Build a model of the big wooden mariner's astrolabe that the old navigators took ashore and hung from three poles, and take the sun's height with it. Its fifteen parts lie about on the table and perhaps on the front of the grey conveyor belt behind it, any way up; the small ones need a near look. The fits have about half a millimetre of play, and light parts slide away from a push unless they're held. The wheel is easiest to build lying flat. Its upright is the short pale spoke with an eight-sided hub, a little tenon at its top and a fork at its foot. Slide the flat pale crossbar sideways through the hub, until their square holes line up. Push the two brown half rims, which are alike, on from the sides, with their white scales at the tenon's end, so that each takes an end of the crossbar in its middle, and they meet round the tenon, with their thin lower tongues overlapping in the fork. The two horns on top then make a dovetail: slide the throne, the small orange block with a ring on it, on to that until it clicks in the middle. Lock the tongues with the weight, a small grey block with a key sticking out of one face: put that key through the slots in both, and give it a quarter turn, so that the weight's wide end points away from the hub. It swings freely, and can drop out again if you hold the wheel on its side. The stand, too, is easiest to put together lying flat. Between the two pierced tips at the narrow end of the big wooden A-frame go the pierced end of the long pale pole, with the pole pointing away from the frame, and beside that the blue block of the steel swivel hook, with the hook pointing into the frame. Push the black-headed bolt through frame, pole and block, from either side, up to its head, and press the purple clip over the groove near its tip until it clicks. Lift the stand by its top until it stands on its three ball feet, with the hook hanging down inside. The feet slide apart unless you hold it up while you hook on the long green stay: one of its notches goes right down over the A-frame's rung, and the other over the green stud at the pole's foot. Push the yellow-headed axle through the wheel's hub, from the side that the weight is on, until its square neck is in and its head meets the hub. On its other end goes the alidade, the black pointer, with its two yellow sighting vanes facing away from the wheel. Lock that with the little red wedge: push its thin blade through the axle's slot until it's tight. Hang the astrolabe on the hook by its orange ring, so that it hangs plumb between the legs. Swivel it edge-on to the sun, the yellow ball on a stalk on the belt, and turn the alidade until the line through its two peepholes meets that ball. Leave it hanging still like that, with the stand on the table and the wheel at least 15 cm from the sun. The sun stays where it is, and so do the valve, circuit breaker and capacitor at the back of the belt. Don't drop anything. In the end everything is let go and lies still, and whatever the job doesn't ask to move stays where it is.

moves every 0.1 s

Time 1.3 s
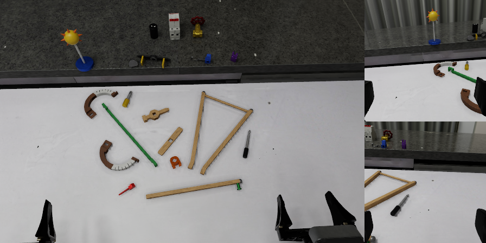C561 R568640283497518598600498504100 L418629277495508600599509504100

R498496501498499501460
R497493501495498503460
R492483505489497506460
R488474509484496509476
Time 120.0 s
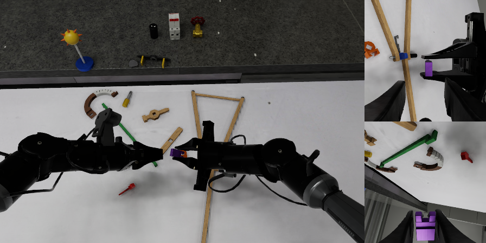C561 R496640306422557526481518403018 L485631305581554524559423473035

L510504502500499500487
L515507504500499500493
L516510507
L512510508
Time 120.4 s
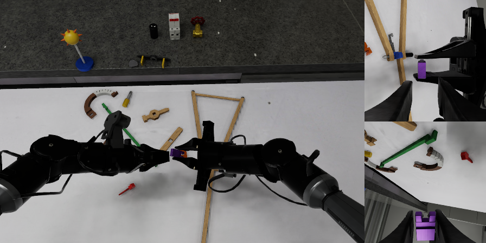C561 R496640306422557526481518403018 L490632304581553523558423474026

L510508509
L509507509
L508505508
L507505508
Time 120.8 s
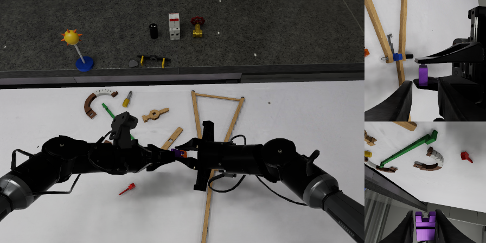C561 R496640306422557526481518403018 L493634305581553523558423474026

L507504508
L508505508
L507504507
L505503507
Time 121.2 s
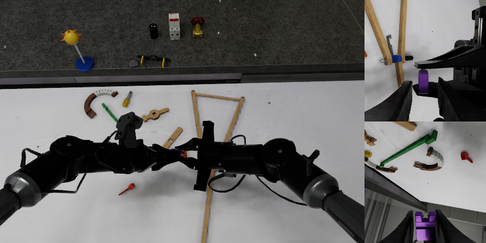C561 R496640306422557526481518403018 L495636306581553524558423475026

L505503507
L503502506
L502501505
L501500505
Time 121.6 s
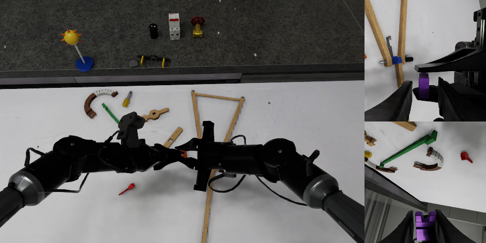C561 R496640306422557526481518403018 L496637306581553524558423475026

L501500504
L501500504
L500500504
L500500504501499500475
L500500503501499500475
L500499502501500500490
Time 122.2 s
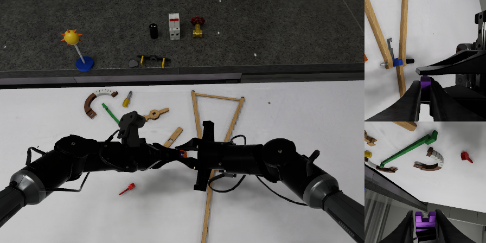C561 R497640306422557526481518403018 L496637307581554525559423474008

L500499501500500500493
L500499501500500499493
L500499501500500499493
hold
hold
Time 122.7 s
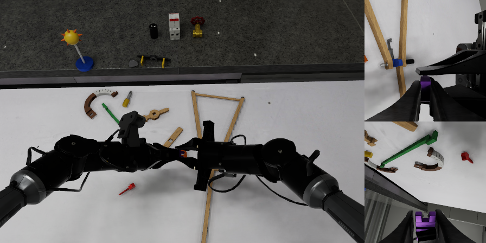C561 R497640306422557526481519404018 L496637307581553525559423474008

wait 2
R499499499500500500514
R499500499500500500511
R500499500500500500508
L500500498
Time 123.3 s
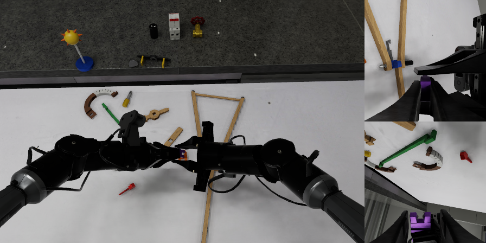C561 R496640306422557525482518403028 L496637308581553525558423474009

L500501498
L500501498
R505497500
R509495499
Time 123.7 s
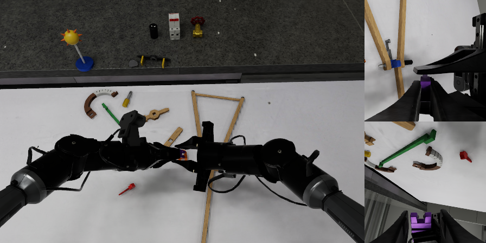C561 R496640306422557525482518403028 L497636307581553525558423474009

R516490496
R521487493
R519490493
R515494495
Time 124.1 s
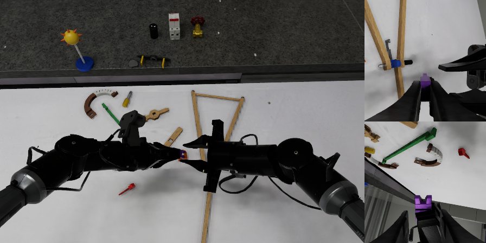C561 R501635304421556526482519403028 L497636307581553525558423474009

R509498497
R506501499
R504502500
R504503501
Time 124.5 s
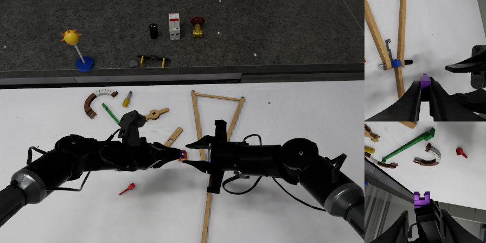C561 R503635303421557525482518403028 L497636307581553525558423474009

R503503501
R503503501
R503502501
R502501501
hold
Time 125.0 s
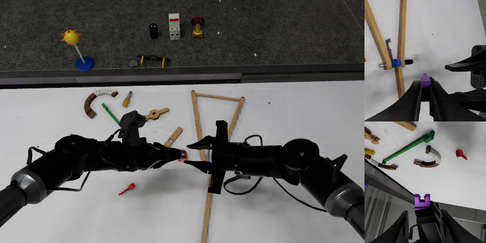C561 R503635303422557525482518403028 L496637307581553524558423474009

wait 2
R503502500501500498500 L503497495500502501493
R506503500503498496500 L506495491499504502493
R513507498507496491500 L512493484496508506493
R518510497510493487500 L518491478495512510493
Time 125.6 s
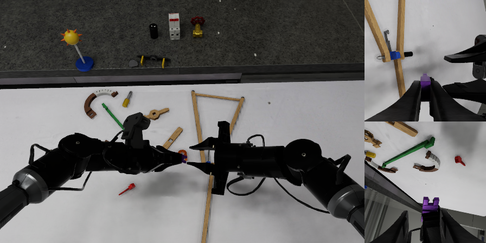C561 R506636303424560526486523404028 L499637304580557518560425473009

R522512496513491484500 L517495478494512514493
R525514496514490483500 L514503481494511518493
R527515496513489482500 L509512490495506521493
R528515497513489481500 L507517498496502523493
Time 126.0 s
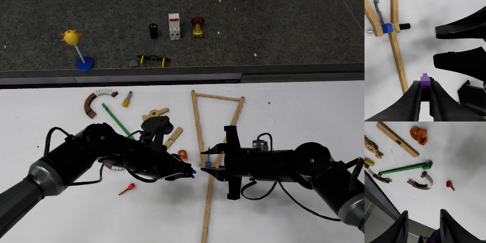C561 R514640301433569527502538407028 L503637296568573501570435469009

R530514498513489481500 L505519507499498523493
R531514497513489481500 L505520514501495523493
R532514498512489480500 L506521521505492522493
R532514499512489480500 L507522525507490521493
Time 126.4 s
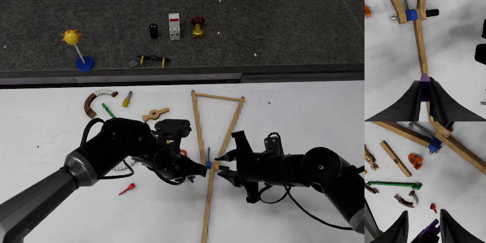C561 R524644300444578529522547414028 L505645297545589498585456471009

R534513500511489479500 L510521531511489520493
R536513501511489479500 L511520534513488518493
R537512502511489479500 L514520536516488516493
R538511502511489479500 L517519538519488515493
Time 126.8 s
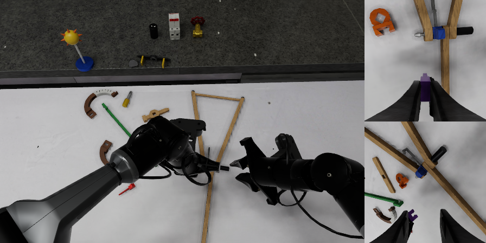C561 R535646298456585531542550424028 L507655304522597509596481478009

R539510503510489478500 L519519536520489512493
R540509503510489477500 L519517534520491509493
R541508504509489477500 L515513528516494504493
R542507504509489477500 L512509523513497501493
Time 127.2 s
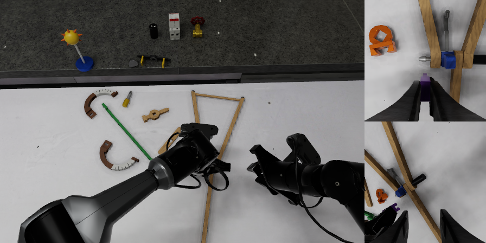C561 R546648297471589534561545435028 L511666308506598519599497486009

R540505505508489478500 L510500519511500498493
R536504505508490480500 L509493519511501496493
R531503506507492482500 L509488518511501495493
R522502507505494487500 L508487517510501495493
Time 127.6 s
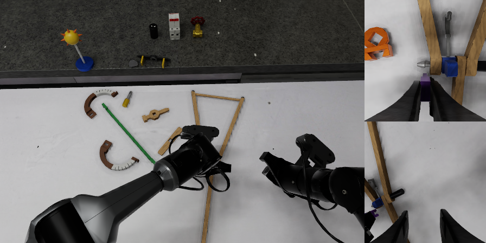C561 R556649296483591537574537443028 L512669309505598521599498487009

R519501509505495489500 L507488516509502496493
R518501509505496490500 L506487516509502496493
R518501509505496490500 L506487515509502497493
R518501509504496490500 L507487515509502496493
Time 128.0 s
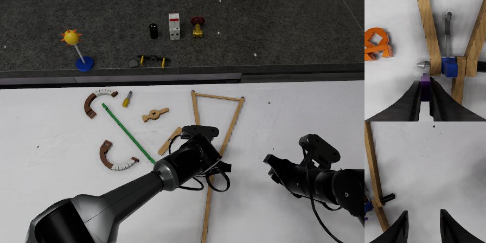C561 R559649296488592538578532447028 L512669309505597522599498487009

R517500509505496490500 L507487515509502496493
R514500509504497492500 L506488513508502497493
R514500509504497492500 L504490509506501498493
R514500509504497491500 L502492505503500498493
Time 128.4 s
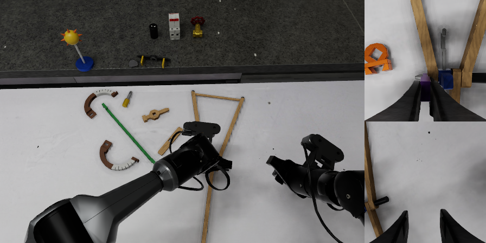C561 R562649296491592539581529449028 L513667313507596528599497485009

R513500509504497492500 L501494503
R510501509504497494500 L501497501
R508501510503498495500
R507501510503498495500
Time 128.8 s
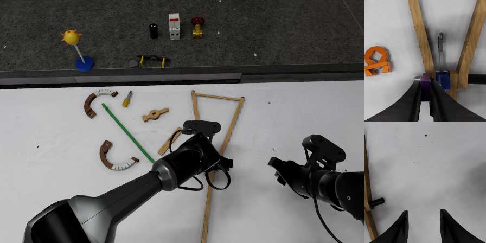C561 R563649296493592539582528450028 L513666313508595529599496485009

R507500510504499496500
R507500510504499496500
R505500510503499496500
R504501508502499497500
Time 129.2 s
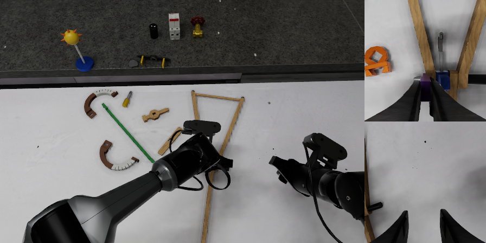C561 R565649297495591541583526451028 L513666313508595529599496485009

R502501505
R499500503
R499499502
hold
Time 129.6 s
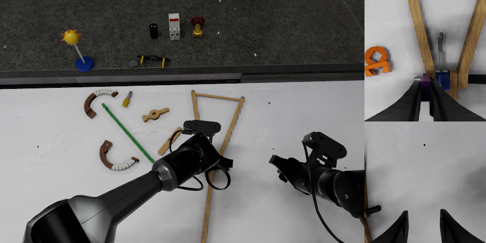C561 R565649298496591541584525452028 L513666313508595529599496485009

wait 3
L499501500499501502493
L499502501498501503493
L498503502497502504493
L497505501497502505493
L495505501497501504493
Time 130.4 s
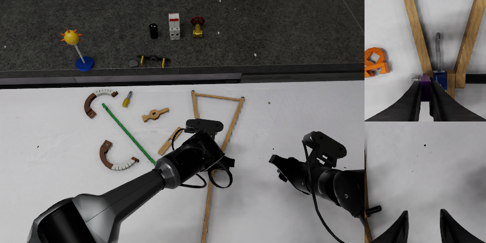C561 R565649298496591541584526452028 L514666313507596527599497484009

L495504501498500503493
L495503501
L496503502
L496503502
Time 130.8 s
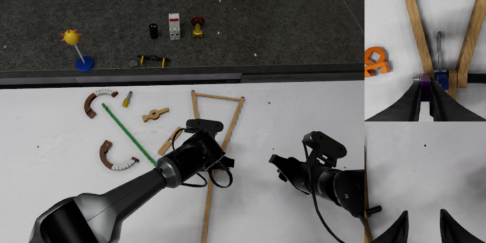C561 R565649298496591542584526452028 L514666313506596526599498484009

L496502501
L497501501
hold
hold
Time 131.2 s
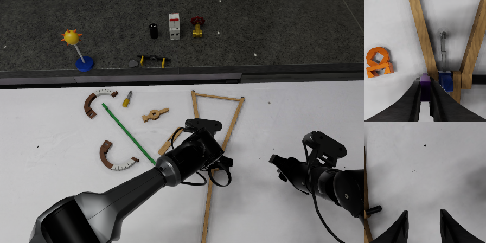C561 R565649298496591542584526452028 L513667313505597525599499484009

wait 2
L502501498501501500493
L502502496501501499493
L502502496
L503501497
L504498498
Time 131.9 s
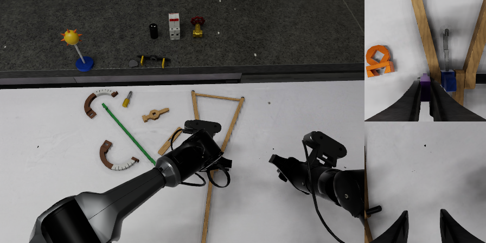C561 R565649298496591542584526452028 L512668313504597525599500484009

L504497498
L503497498
L503497499
L502497499
L502497499
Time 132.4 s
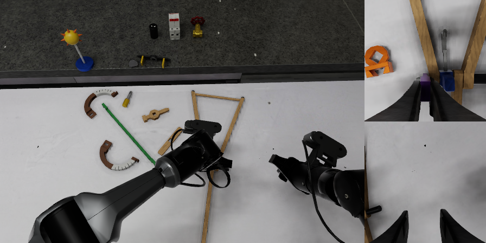C561 R565649298496591542584526452028 L513668313505597525599499483009

L501498499
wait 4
L500501501
L500502501
L499504502500501500493
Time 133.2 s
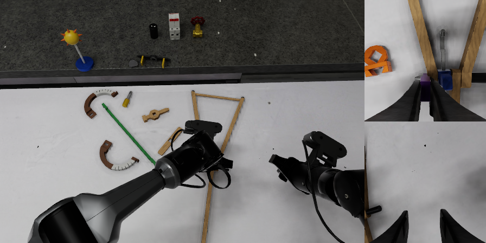C561 R565649298496591542584526452028 L513667313506596526599498483009

L499506502
L499507501
L499507501
L499509500
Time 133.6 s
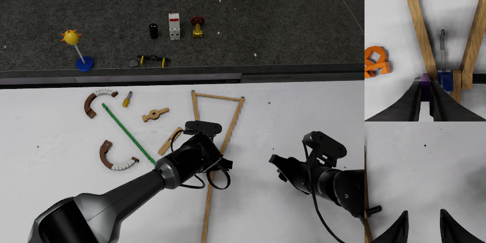C561 R565649298496591542584526452028 L513668313506596526598498483009

L499510499499500501493
L498511498
L498513497498500502493
L497514497498500503493
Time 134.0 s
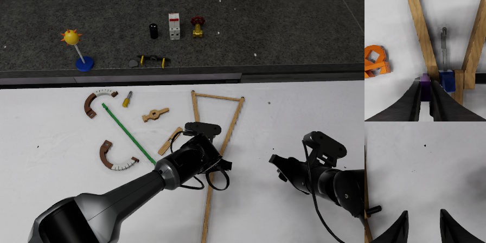C561 R565649298496591542584526452028 L513669313506596526598498482009

L497515497498500503493
L496516497497500503493
L495517496497500503493
L495516496497500503493
L496516496497499503493
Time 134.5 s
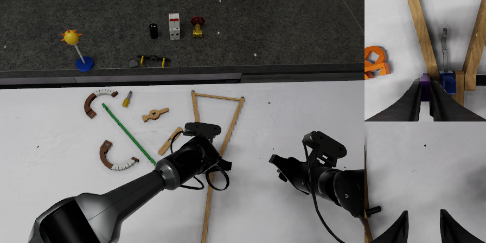C561 R565649298496591542584526452028 L513670313506596527598498482009

L495516496497500503493
L495516496497500503493
L495515496497500503493
L495515496497500503493
